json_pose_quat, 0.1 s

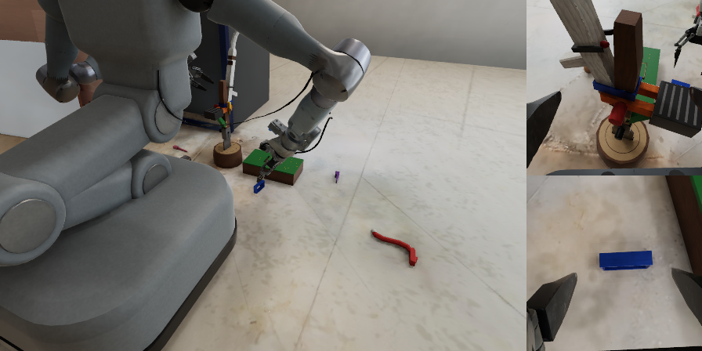R 256 -240 76, 7 49 -87, 99 -16 -1, 81. L 407 69 346, 21 -83 -52, -97 -26 2, 101. Camera -670 -640 755, 76 33 -56, 40 -92 0
{"right": {"position": [0.256, -0.240, 0.076], "rotation": [0.170, -0.737, -0.624, -0.194], "gripper": 0.081}, "left": {"position": [0.407, 0.069, 0.346], "rotation": [0.309, 0.694, -0.526, 0.384], "gripper": 0.101}}

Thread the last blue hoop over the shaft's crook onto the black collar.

{"right": {"position": [0.260, -0.231, 0.052], "rotation": [0.170, -0.735, -0.624, -0.201], "gripper": 0.082}}
